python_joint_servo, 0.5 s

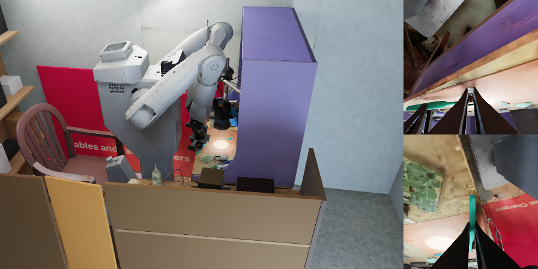R joints 44 -181 -34 141 44 4 14, 256 5 25, 4 19 -98, -94 34 3, 8. L joints -47 175 12 -152 -41 33 25, 265 122 16, 34 -22 -91, 59 81 2, 10. Camera 433 -1598 1219, -9 82 -56, 99 11 0
right.servo_j([0.767, -3.163, -0.591, 2.455, 0.776, 0.067, 0.248])
right.gripper.move(0.008)
left.servo_j([-0.823, 3.061, 0.210, -2.661, -0.724, 0.569, 0.437])
left.gripper.move(0.010)

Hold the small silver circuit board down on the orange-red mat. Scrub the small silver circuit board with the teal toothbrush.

right.servo_j([0.761, -3.156, -0.589, 2.403, 0.742, 0.104, 0.241])
right.gripper.move(0.000)
left.servo_j([-0.819, 3.062, 0.206, -2.660, -0.721, 0.568, 0.426])
left.gripper.move(0.021)
